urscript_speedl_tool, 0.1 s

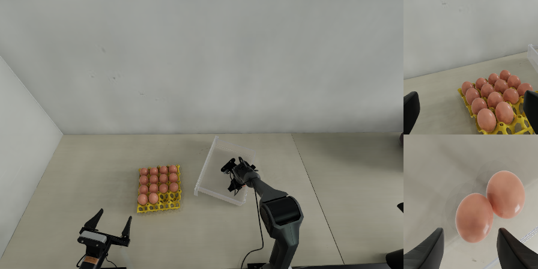R 221 907 442, 20 95 25, 73 -31 61, 48. L -287 753 223, 18 12 98, 97 13 -19, 98. Camera 968, 2 78 63, 100 -3 0

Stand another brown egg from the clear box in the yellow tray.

speedl(in_tool([0.000, 0.000, 0.037, 0.00, 0.00, 0.00]), a=5) # right
rq_move(132) # right
speedl(in_tool([0.000, 0.000, 0.000, 0.00, 0.00, 0.00]), a=5) # left
rq_move(0) # left
